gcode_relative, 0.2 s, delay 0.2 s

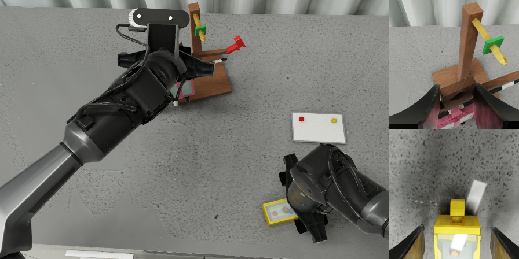R 204 -160 35, 7 -6 -100, -96 -29 -5, 57. L 412 78 208, 78 -6 -63, -8 -100 0, 29. Camera -1 -5 715, 46 7 -88, 6 -100 -4

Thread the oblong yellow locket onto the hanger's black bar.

T1 G91 G1 X-0.3 Y-0.1 Z-1.0 A-0.3 B0.3 C0.0 S56.4
T2 G91 G1 X0.0 Y0.0 Z0.0 A0.0 B0.0 C0.0 S0.0
